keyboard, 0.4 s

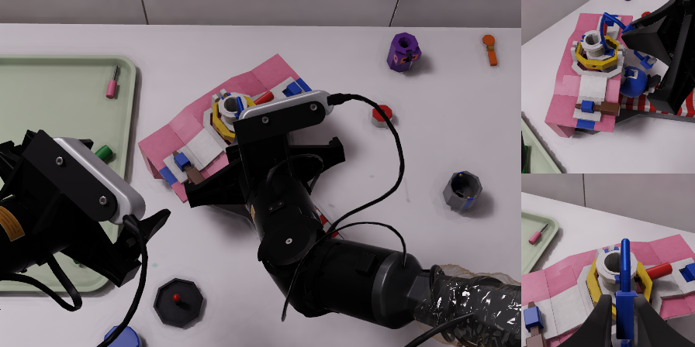R -21 658 357, -22 52 83, 96 -5 29, 11. L -140 574 263, 49 61 62, 74 9 -67, 97. Camera 864, -1 90 43, 100 1 0

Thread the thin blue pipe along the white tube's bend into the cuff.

R> d1 j1 x11 L> z2
